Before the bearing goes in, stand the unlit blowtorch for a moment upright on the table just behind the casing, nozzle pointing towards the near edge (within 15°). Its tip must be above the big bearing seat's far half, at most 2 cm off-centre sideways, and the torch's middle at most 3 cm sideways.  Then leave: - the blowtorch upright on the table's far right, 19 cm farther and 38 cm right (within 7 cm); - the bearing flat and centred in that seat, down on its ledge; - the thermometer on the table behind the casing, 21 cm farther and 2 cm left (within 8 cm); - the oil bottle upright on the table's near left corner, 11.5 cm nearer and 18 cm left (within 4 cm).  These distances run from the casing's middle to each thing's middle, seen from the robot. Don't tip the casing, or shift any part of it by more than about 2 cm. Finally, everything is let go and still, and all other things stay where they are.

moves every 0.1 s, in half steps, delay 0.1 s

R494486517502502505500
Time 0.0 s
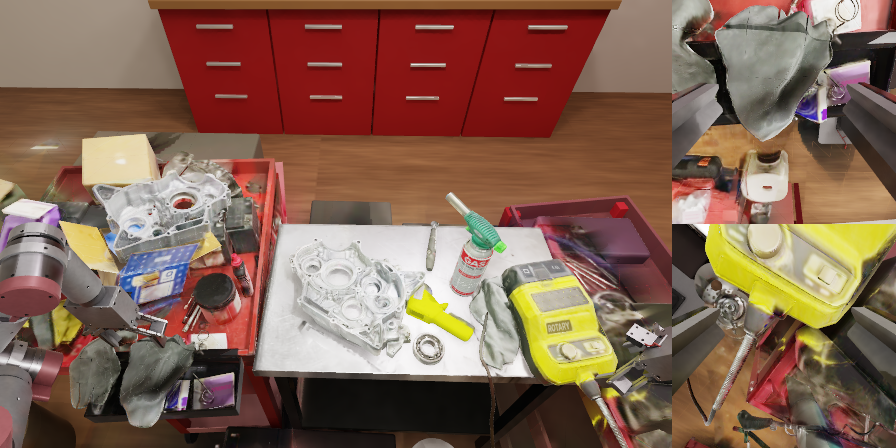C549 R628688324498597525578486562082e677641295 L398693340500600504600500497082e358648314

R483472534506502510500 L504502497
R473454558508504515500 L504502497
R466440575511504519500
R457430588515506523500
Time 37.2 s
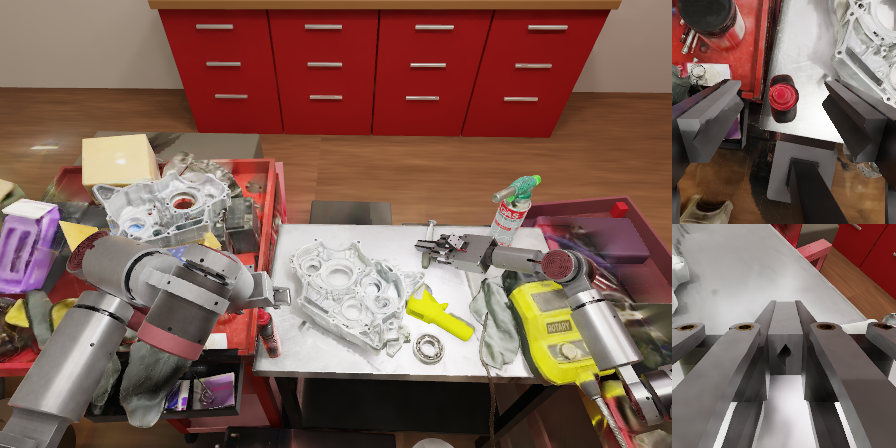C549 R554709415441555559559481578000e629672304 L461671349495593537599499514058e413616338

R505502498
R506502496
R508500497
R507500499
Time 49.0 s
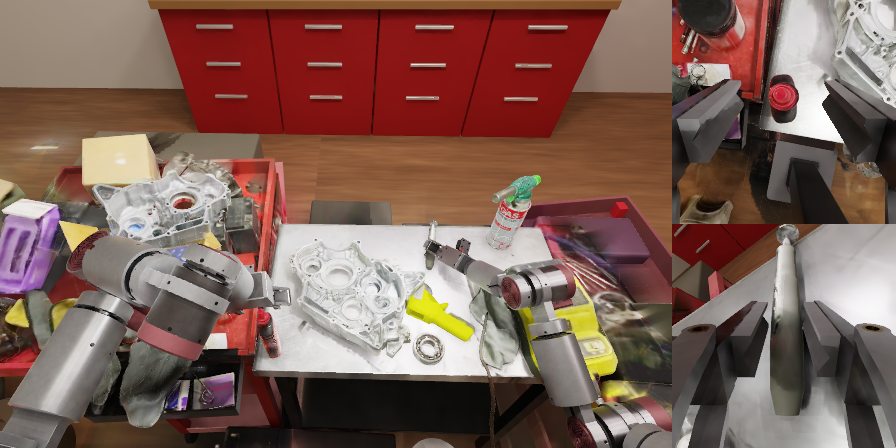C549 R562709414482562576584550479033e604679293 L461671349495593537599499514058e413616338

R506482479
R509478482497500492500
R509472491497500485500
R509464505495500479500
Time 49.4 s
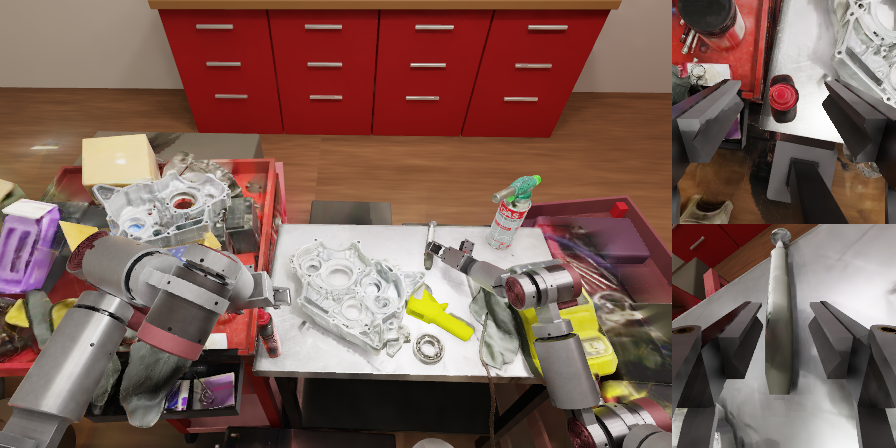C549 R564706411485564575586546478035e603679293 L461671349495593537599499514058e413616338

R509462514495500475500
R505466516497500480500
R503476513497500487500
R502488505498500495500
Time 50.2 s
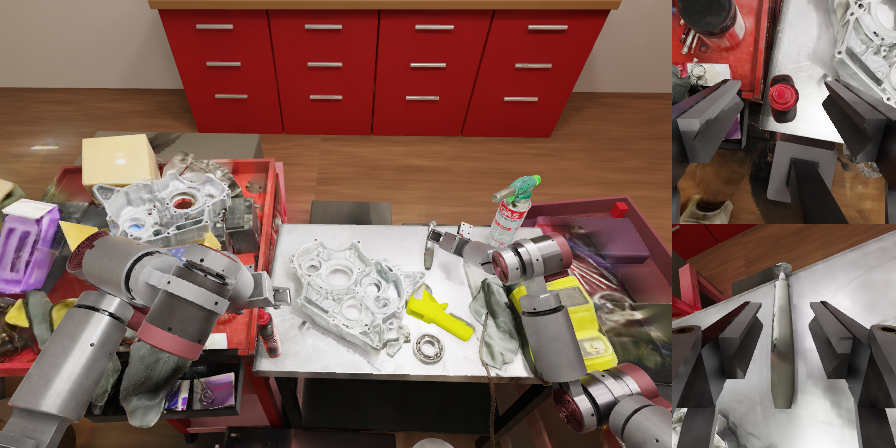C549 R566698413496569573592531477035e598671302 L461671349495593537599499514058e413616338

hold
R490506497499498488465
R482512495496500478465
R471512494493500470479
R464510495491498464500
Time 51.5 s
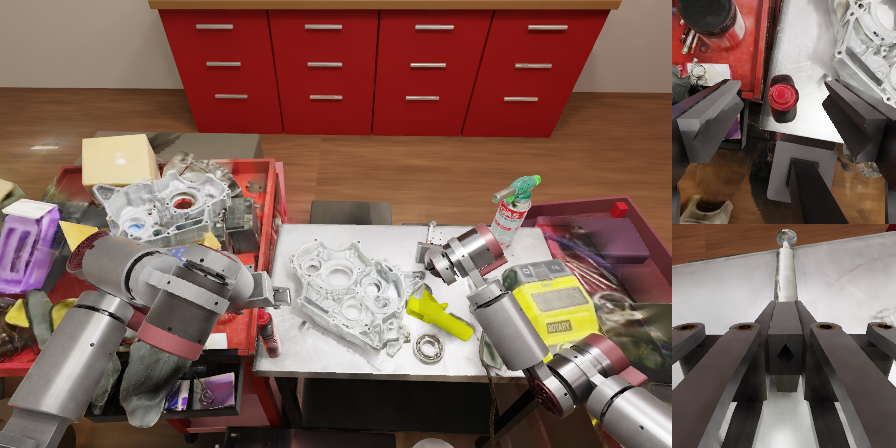C549 R561705411517572568597499476000e586662306 L461671349495593537599499514058e413616338

R522504496
R523502494
R516480495
R510460498
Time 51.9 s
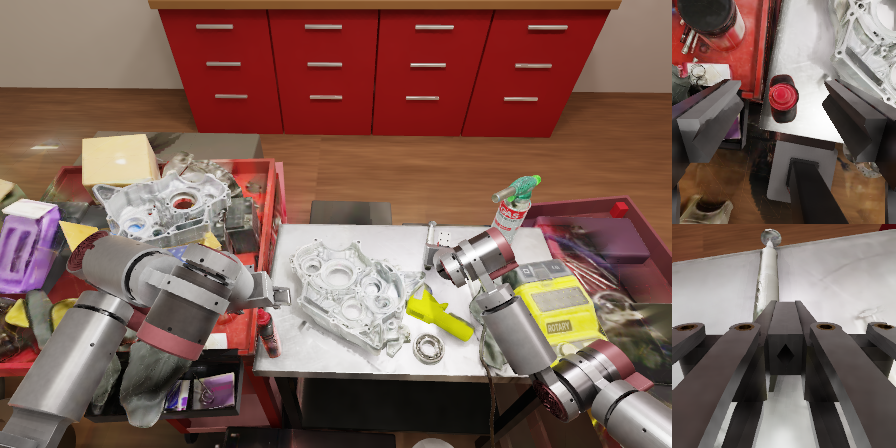C549 R565704409517572567597499476000e589664305 L461671349495593537599499514058e413616338

R506458501
R504462500
R502480501
R500494500
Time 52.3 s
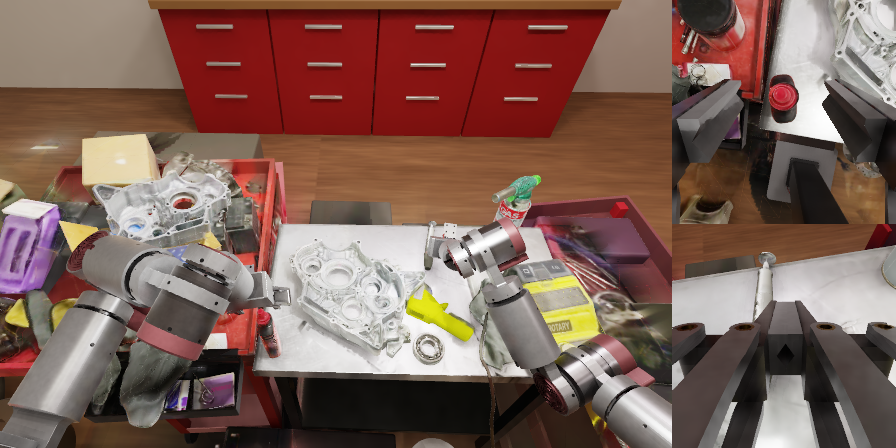C549 R566697410517572568597499476000e589662307 L461671349495593537599499514058e413616338

hold
hold
R500484487500490500540
R499470470500480500540
R500470448502466501540
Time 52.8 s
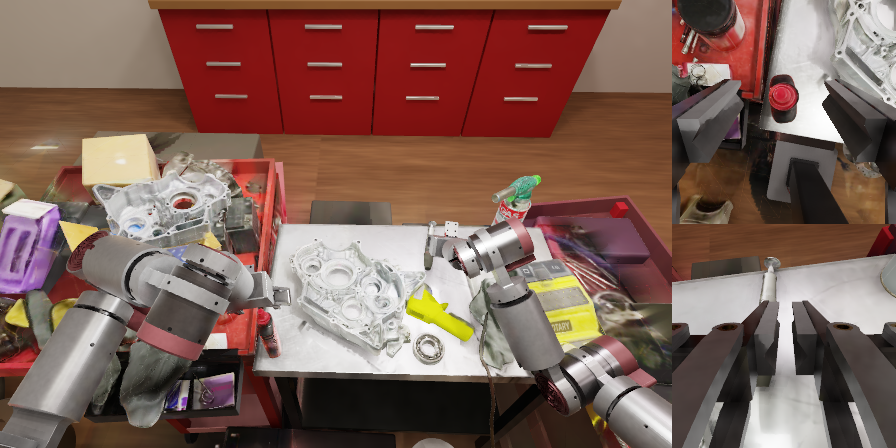C549 R565693407512572569599499484028e593665305 L461671349495593537599499514058e413616338

R500474430504454502523
R504488419503450504510
R504498410502446501500
R505506408502444501500
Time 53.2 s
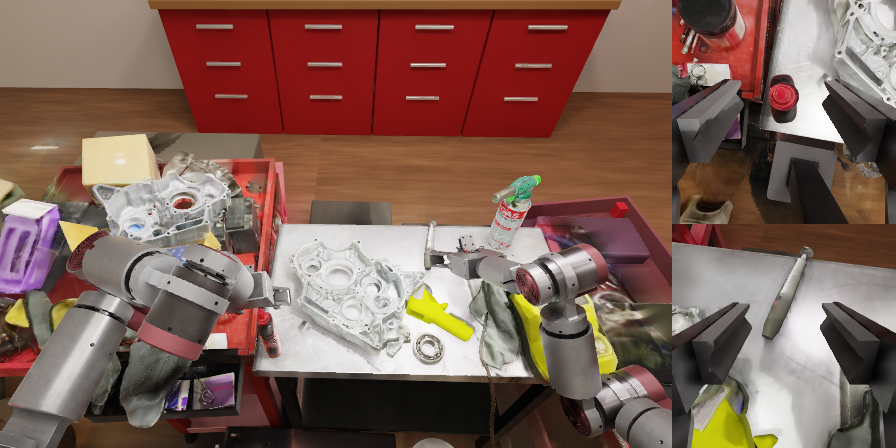C549 R563688390483570569597499524051e606675299 L461671349495593537599499514058e413616338

R504508410501444503500
R504512410501444503500
R504516410504444502500e601518457
R505528420502452501500e592514453
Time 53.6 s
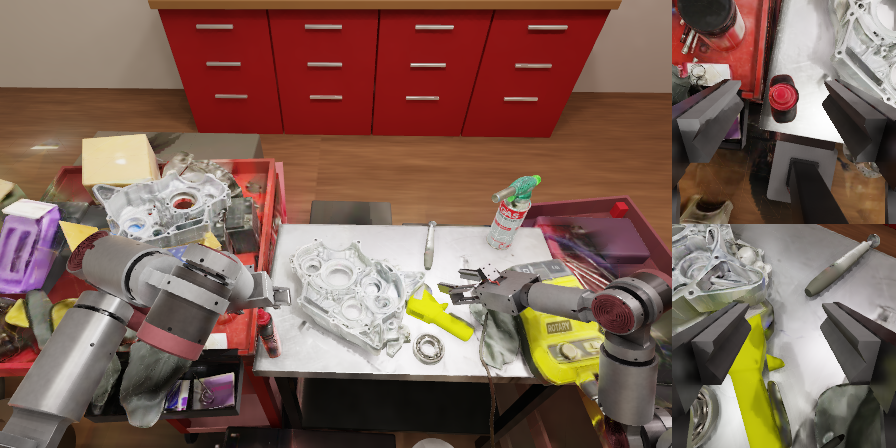C549 R562690370453568557577500564051e623681291 L461671349495593537599499514058e413616338

R506538431500460500500
R505534451500472500500
R502526465499480502500
R502514483499492502500
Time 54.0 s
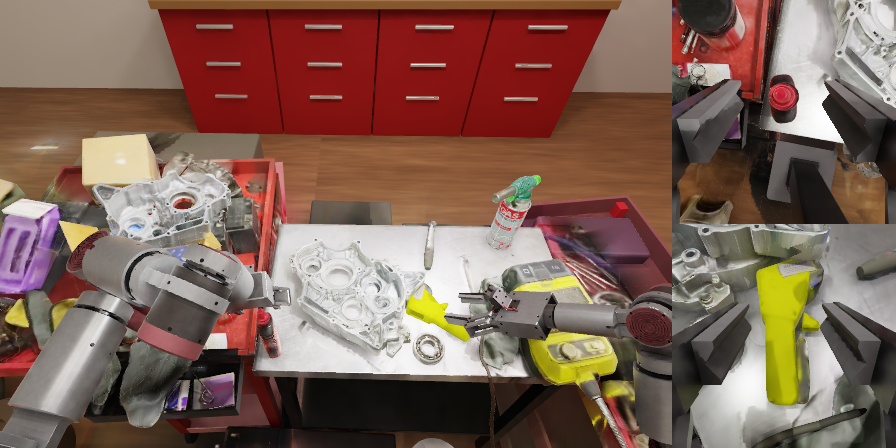C549 R562696359441567545559499580051e635683283 L461671349495593537599499514058e413616338

R503506495
hold
hold
hold
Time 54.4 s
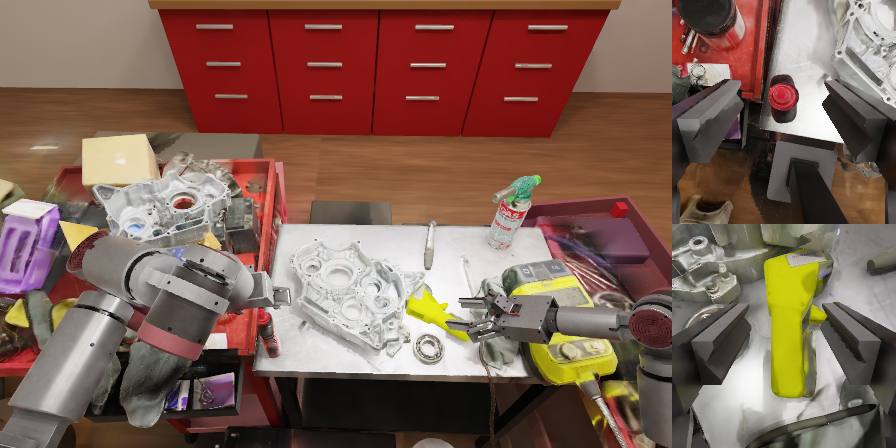C549 R562697358441567544559500580051e636683283 L461671349495593537599499514058e413616338

R504514502494500490500
R504528505489500483500
R503532508493500487500
R502536505496500494500
R500538500
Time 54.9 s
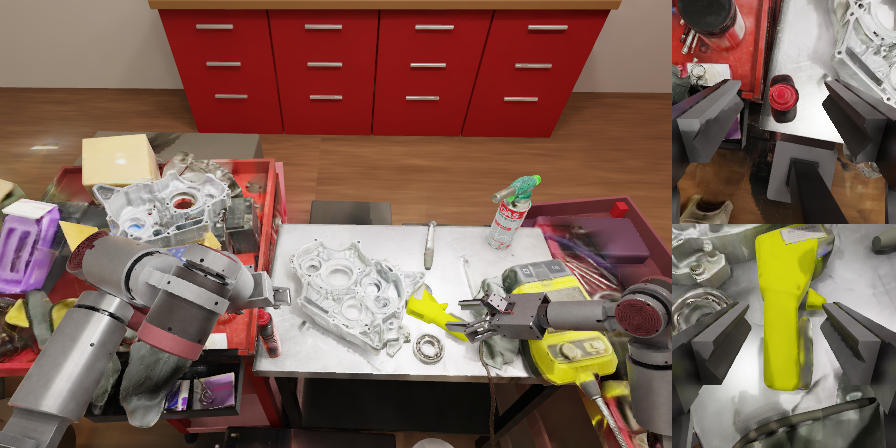C549 R564703359447575540560499580051e635682285 L461671349495593537599499514058e413616338

R498536499
R501532498
R501526498
R501514498500500500460
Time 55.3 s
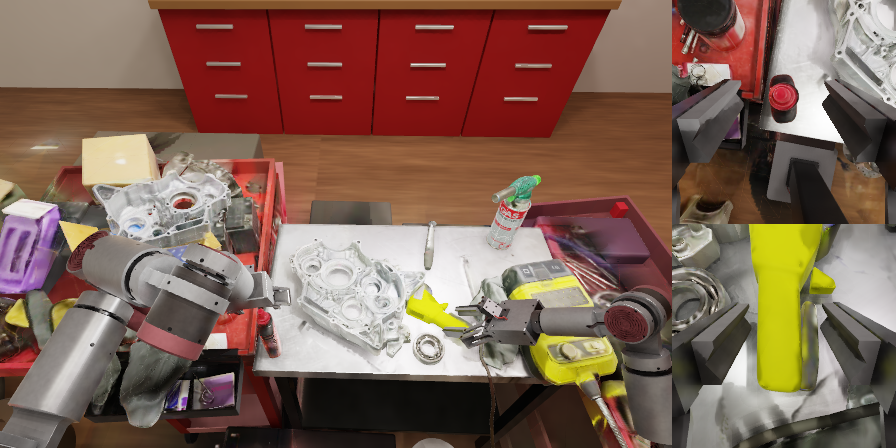C549 R564710360447575540560499580051e635684282 L461671349495593537599499514058e413616338

R499504497500500500460
R498502499500500500461
R500502500500500500468
R500500500500500500468
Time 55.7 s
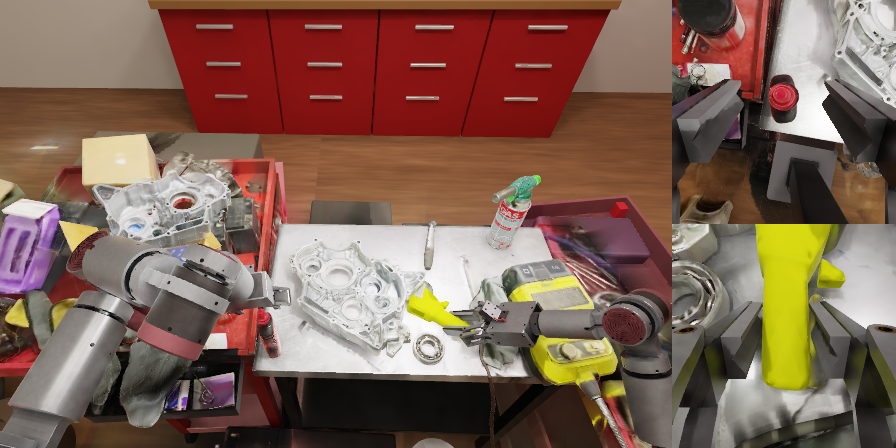C549 R564710359447575540560499580033e635684282 L461671349495593537599499514058e413616338

R500500500500500500468
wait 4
R507486495493500492490
R517472489485500481490
R526462489488498480490
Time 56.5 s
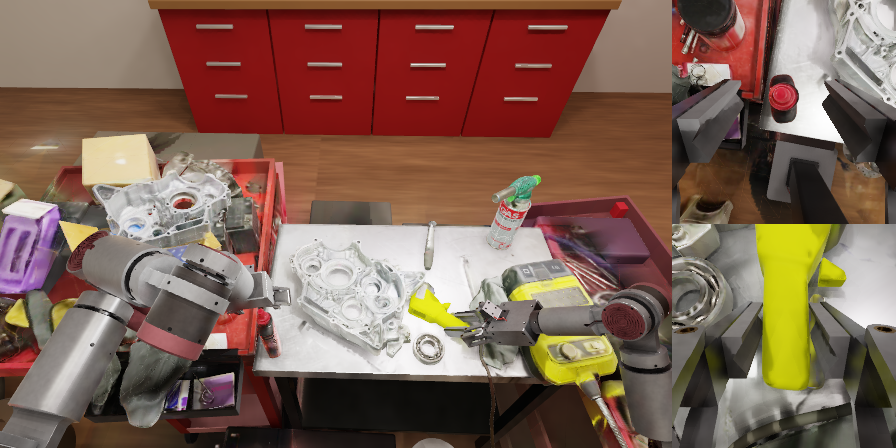C549 R565709358451579536560500580033e634682285 L461671349495593537599499514058e413616338

R530460486492500485490
R531460484496500491490
R527454487
R517428497511500513490
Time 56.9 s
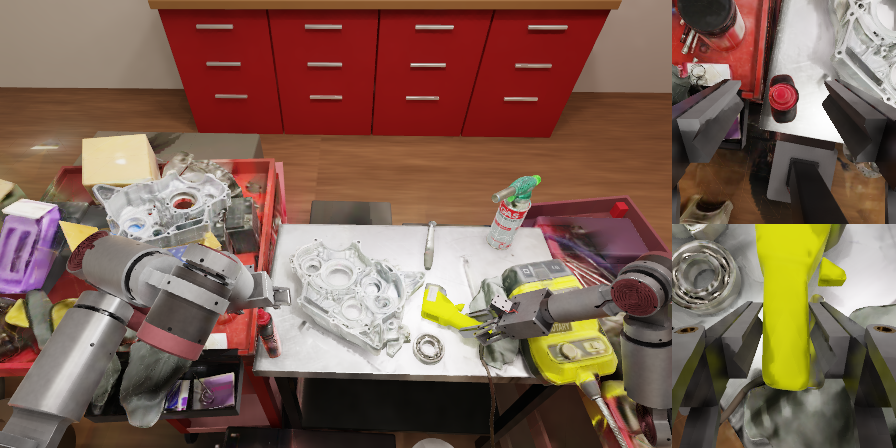C549 R572701353459586530560500580032e633676297 L461671349495593537599499514058e413616338

R505404507520500526490
R488434554516504522490
R469466601511506514490e497484523
R457482619508504511490e484478536
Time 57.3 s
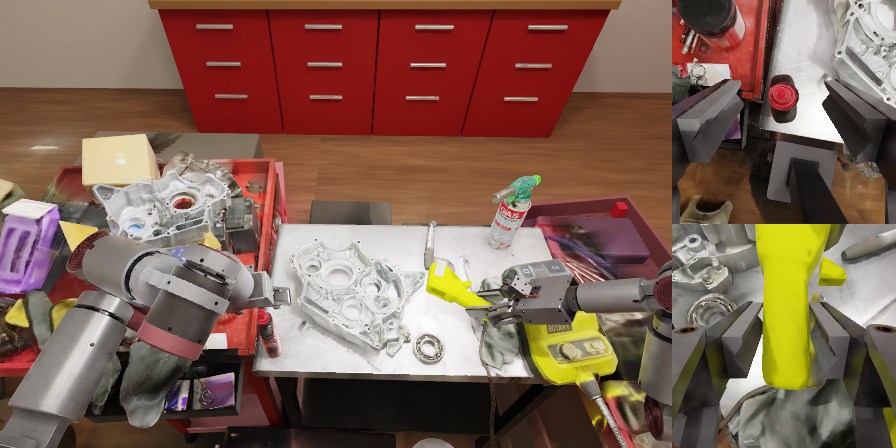C549 R570687362448575540561500579032e634674298 L461671349495593537599499514058e413616338

R459492623506504505490
R455498623504506505490
R449496622505506507490
R440504617505506507490
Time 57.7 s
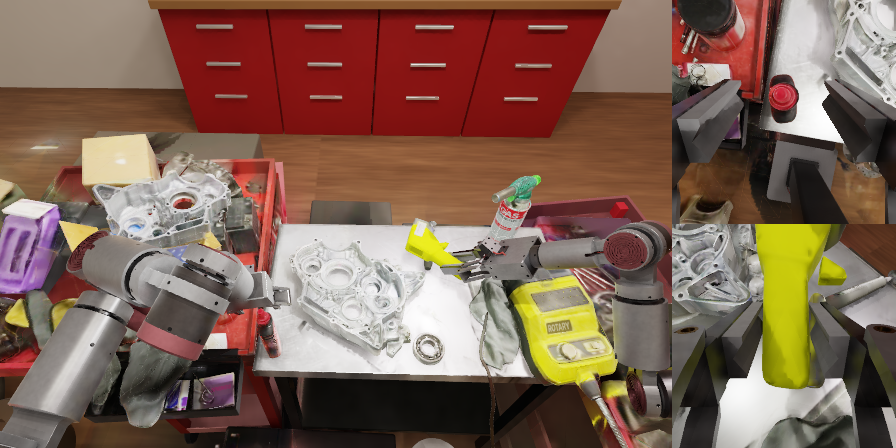C549 R561687388446571546564499577032e627669307 L461671349495593537599499514058e413616338

R432510611506504505490
R418522598504504505490
R408530588504504506490
R399540565504502506490
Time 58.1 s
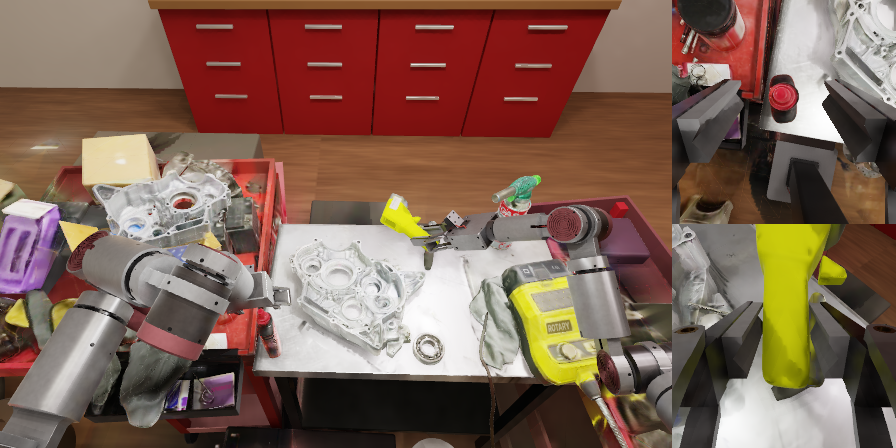C549 R545693413445567551567499574032e614662314 L461671349495593537599499514058e413616338

R395546547503504504490
R409540532503502504490
R426534522
R452526516
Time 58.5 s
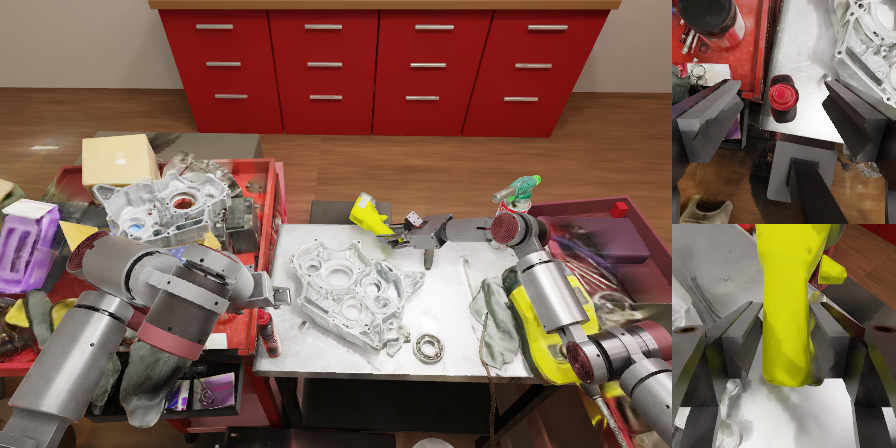C549 R529702421445565552568499573032e603657316 L461671349495593537599499514058e413616338

R471518508501502503490
R482518504
R487524500
R489524499
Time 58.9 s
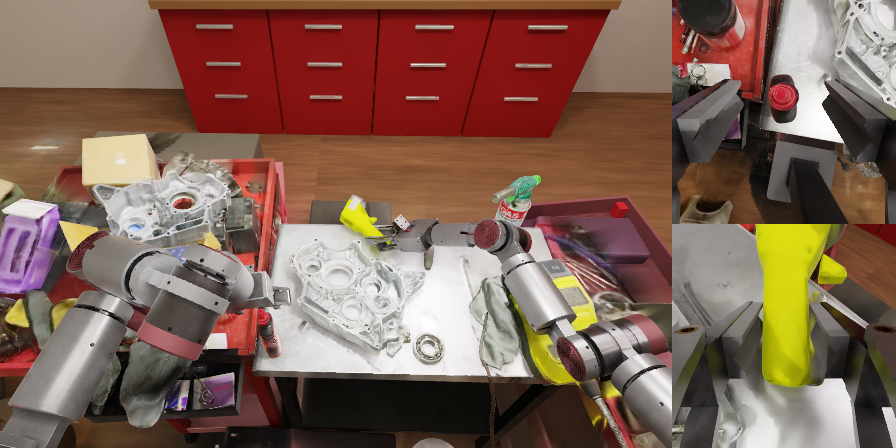C549 R523707422445564553569500572032e598655316 L461671349495593537599499514058e413616338

R492522498
R495514497
R498504499
hold
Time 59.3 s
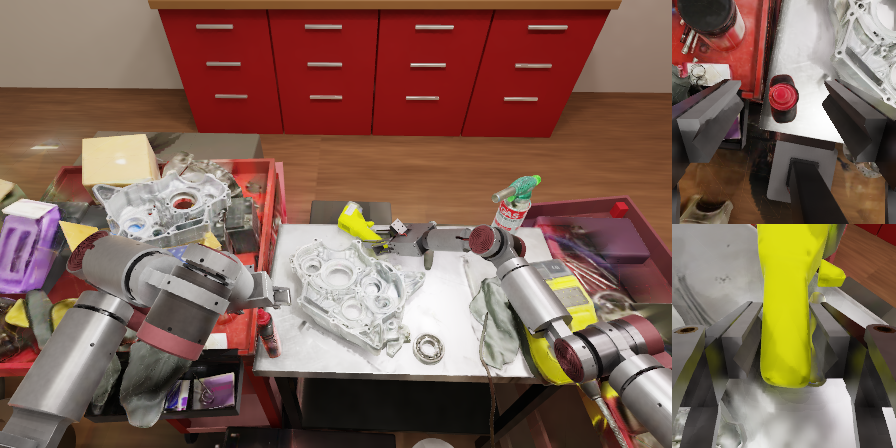C549 R522710423444563554569500572032e597655316 L461671349495593537599499514058e413616338

hold
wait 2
R500500500501500498514
R500500500501500498514
R498500499500500500512
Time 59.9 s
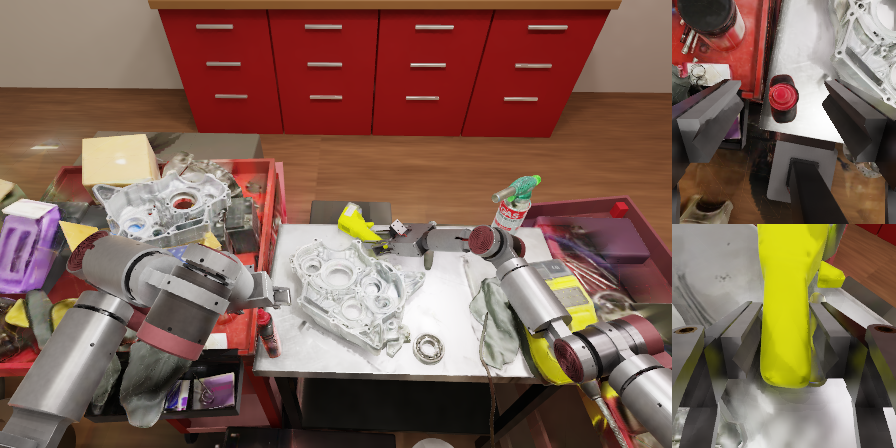C549 R521710422445564554569499572043e597655316 L461671349495593537599499514058e413616338

hold
hold
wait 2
R505478496
R510456494
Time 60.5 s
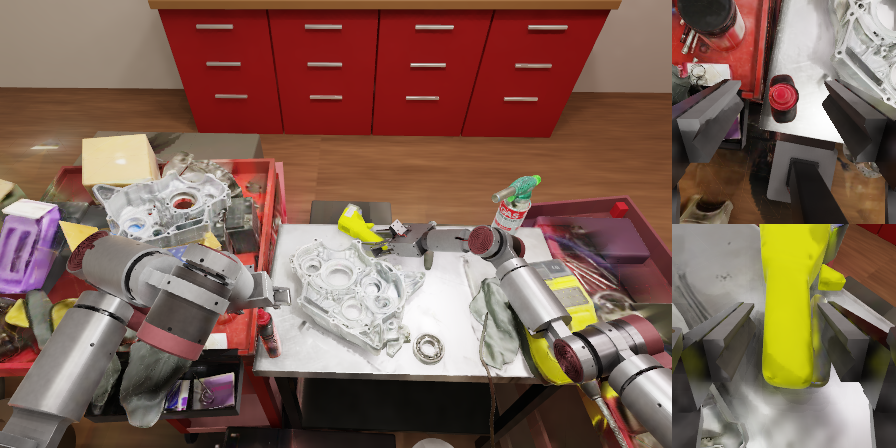C549 R521709422444564553569500572044e597655316 L461671349495593537599499514058e413616338

R527434482
R538418470
R563428451497502496500
R580438436496504494500
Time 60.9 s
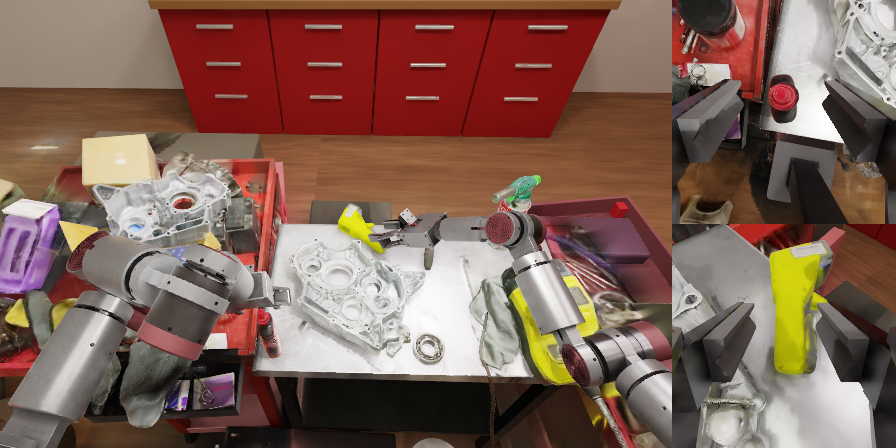C549 R528692415445564553569501572044e604659315 L461671349495593537599499514058e413616338

R588444430496504494500
R588446430496504494500
R587444432498506495500e535512493
R585442431497506496500e533504497
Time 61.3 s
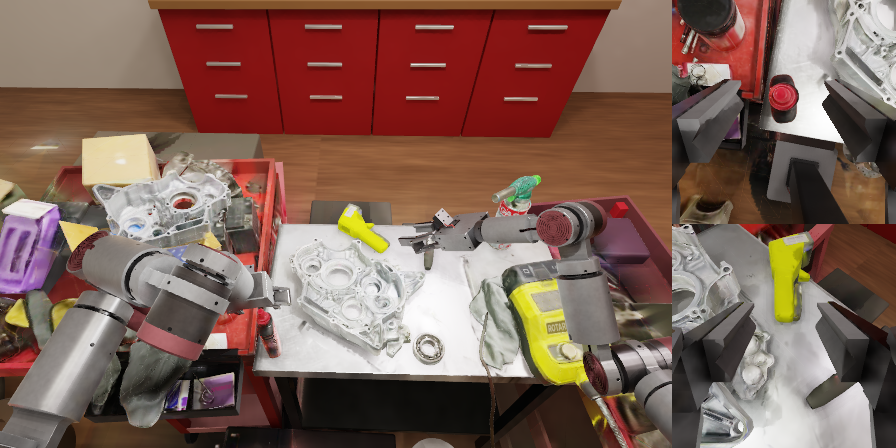C549 R544681401449567553572500570045e612663313 L461671349495593537599499514058e413616338

R571452440497504496500
R560460452497502496500
R541470467
R526478480501502498500
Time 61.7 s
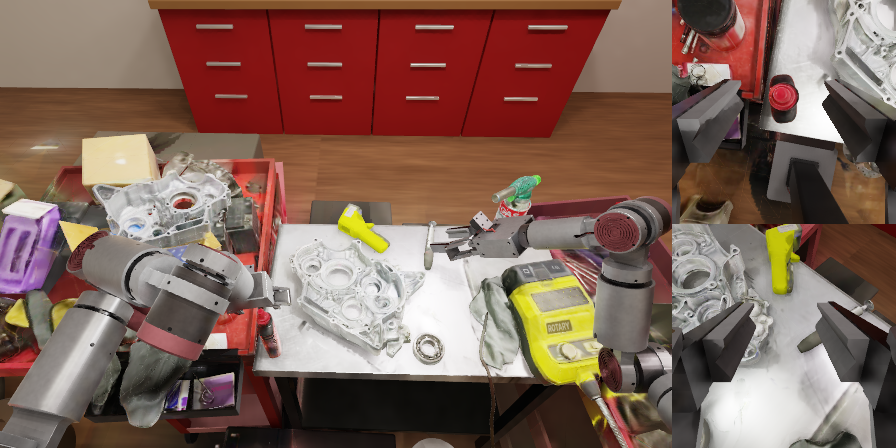C549 R558670389451570553573500568045e618663313 L461671349495593537599499514058e413616338

R514490491
R505498498
hold
hold
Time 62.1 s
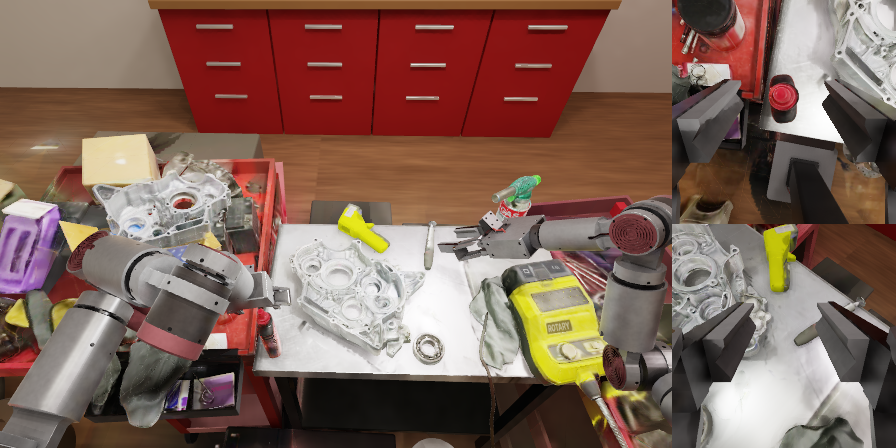C549 R560669388452570553574499567045e619662314 L461671349495593537599499514058e413616338

hold
R495512484498498499538
R491526466497494496538
R486544444494490495525
R479556426492488494508
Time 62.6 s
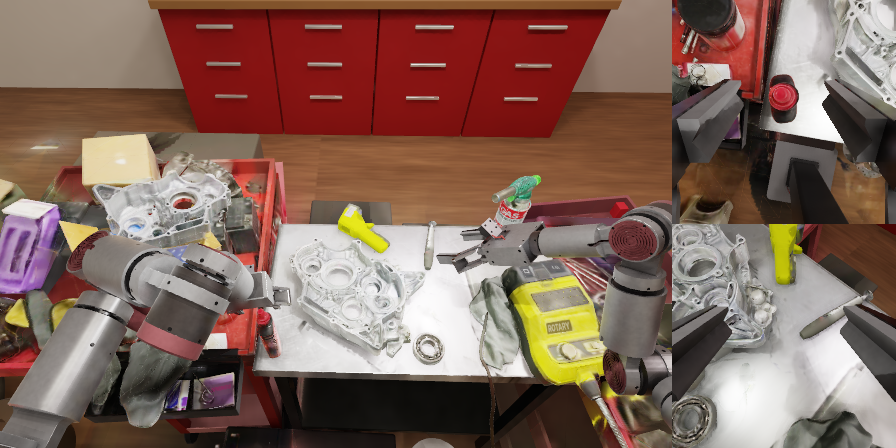C549 R559674381452572550571499570081e619666311 L461671349495593537599499514058e413616338

R475568413493484492500
R473574403493482492500
R475576400491484491500
R476576402491484491500
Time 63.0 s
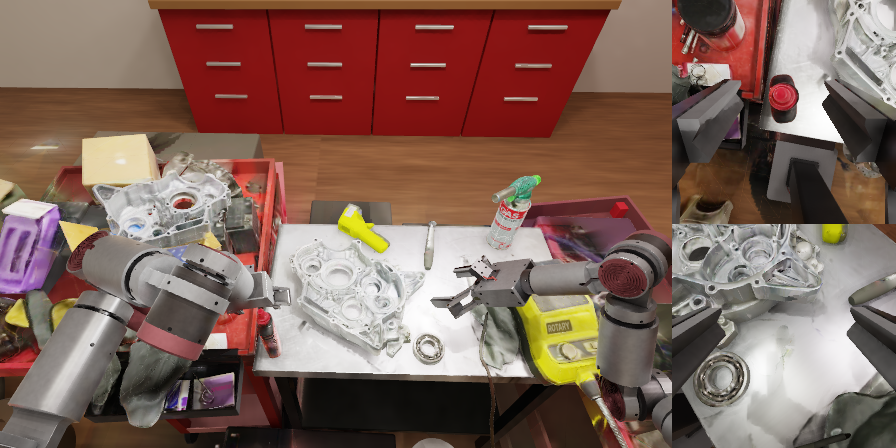C549 R553688362451577540562499578081e620673303 L461671349495593537599499514058e413616338

R478564417493486492500
R482552430494488495500
R489536452496492495500e512516477
R493524470497494496500e511508488
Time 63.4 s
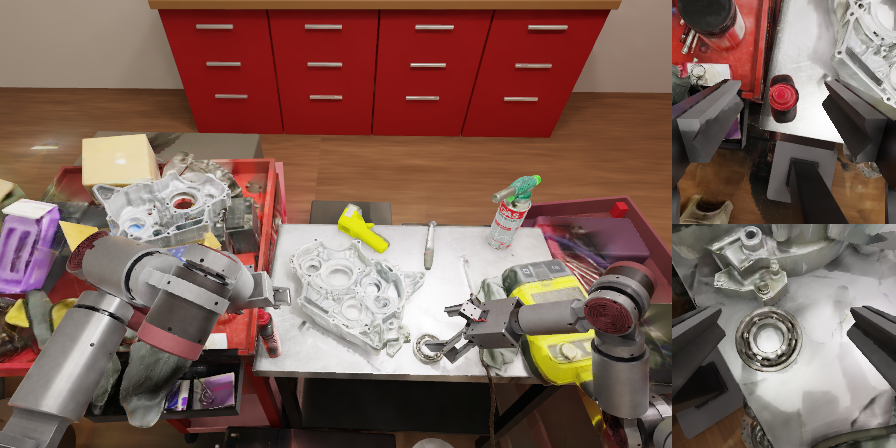C549 R549698348451581533556500583081e620679296 L461671349495593537599499514058e413616338

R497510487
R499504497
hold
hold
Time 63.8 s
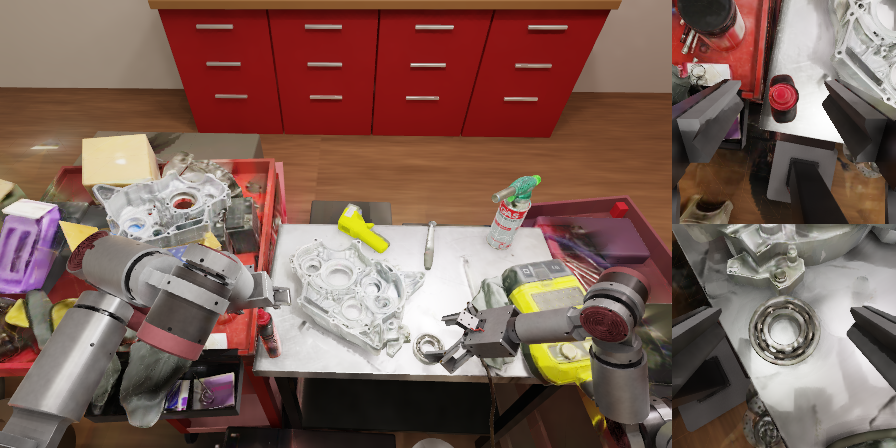C549 R549700345452582531554500584081e621680294 L461671349495593537599499514058e413616338

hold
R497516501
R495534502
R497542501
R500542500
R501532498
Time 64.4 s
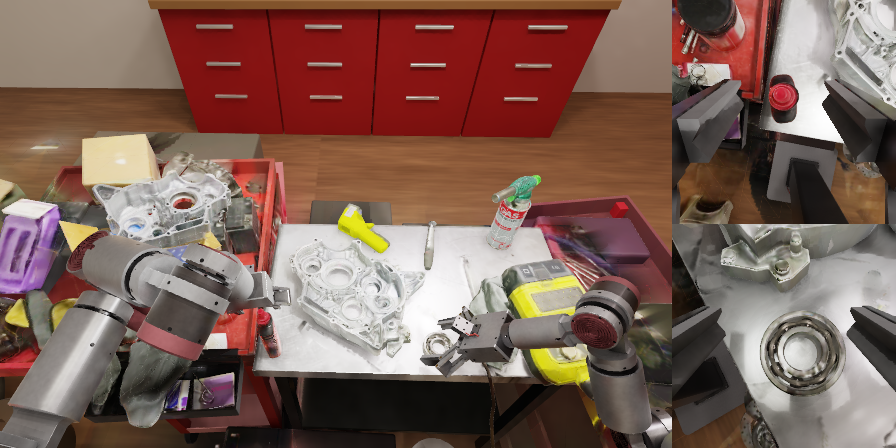C549 R547706345451581532553499585081e622682290 L461671349495593537599499514058e413616338

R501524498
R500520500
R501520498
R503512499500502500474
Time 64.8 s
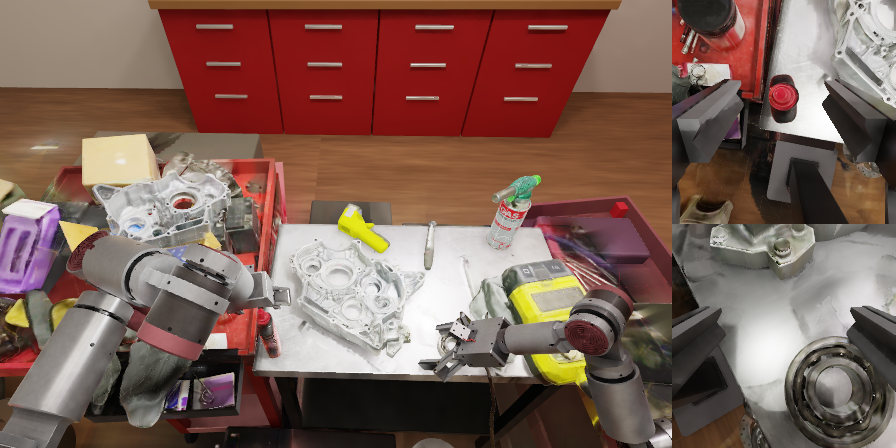C549 R547712345451581532553499585081e624684287 L461671349495593537599499514058e413616338

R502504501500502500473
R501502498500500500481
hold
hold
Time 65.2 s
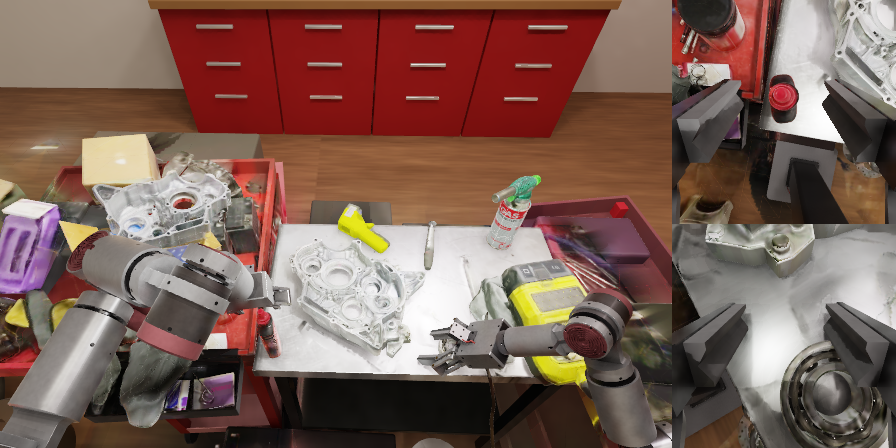C549 R547712345451581532554499584055e624684286 L461671349495593537599499514058e413616338

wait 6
R500482500
R500466500
R523458503500500500527
R546458501500500500527
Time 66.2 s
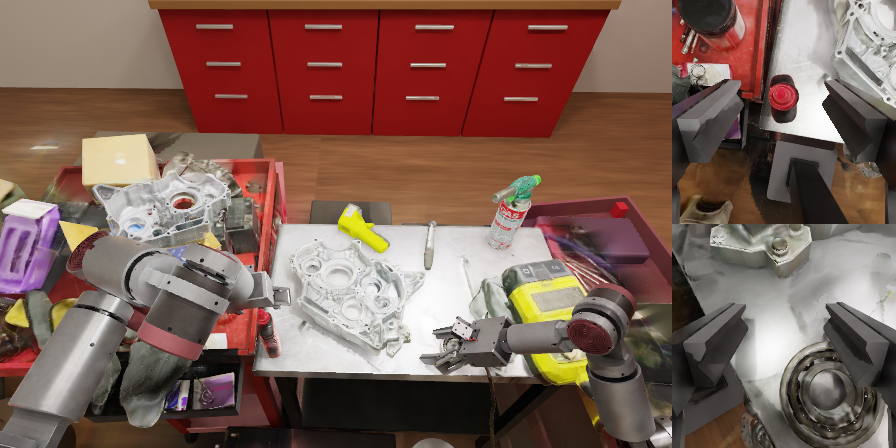C549 R550708345452582531554500584064e625683289 L461671349495593537599499514058e413616338

R555470501500500500518
R558482501
R545490500
R531494500
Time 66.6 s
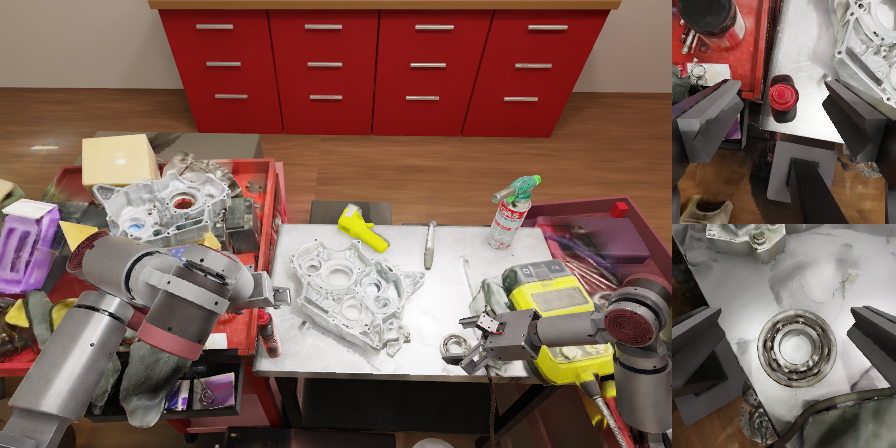C549 R561703345451582531554500584081e630681290 L461671349495593537599499514058e413616338

R515496501
R504498500
hold
hold
